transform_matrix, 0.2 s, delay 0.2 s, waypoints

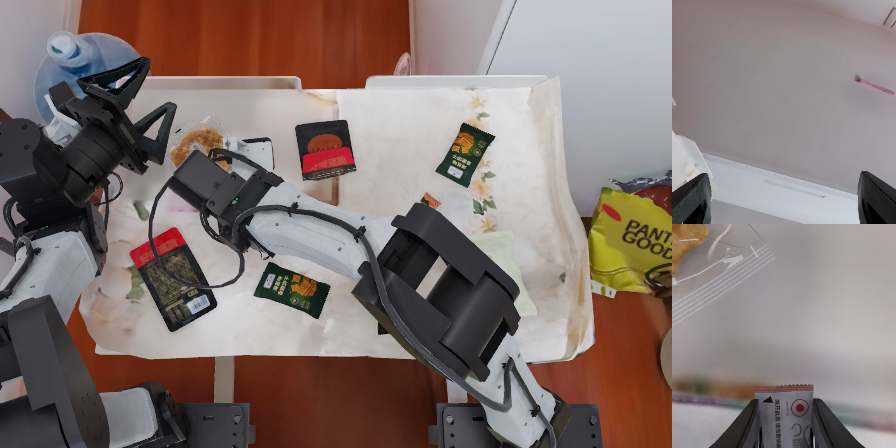R 308 118 14, 41 6 -91, 13 -99 0, 25. L 397 231 196, 85 -52 -12, 23 16 96, 74. Camera 1 1 864, 32 1 -95, 0 -100 -1
right matrix: 0.903 0.130 0.410 0.308 0.117 -0.992 0.056 0.118 0.414 -0.002 -0.910 0.014; gripper: 0.025
left matrix: 0.481 0.231 0.846 0.397 0.839 0.158 -0.520 0.231 -0.254 0.960 -0.118 0.196; gripper: 0.074

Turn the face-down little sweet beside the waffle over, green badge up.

right matrix: 0.906 0.122 0.406 0.307 0.116 -0.993 0.039 0.115 0.408 0.011 -0.913 0.013; gripper: 0.015
left matrix: 0.487 0.233 0.842 0.397 0.836 0.157 -0.526 0.231 -0.255 0.960 -0.118 0.197
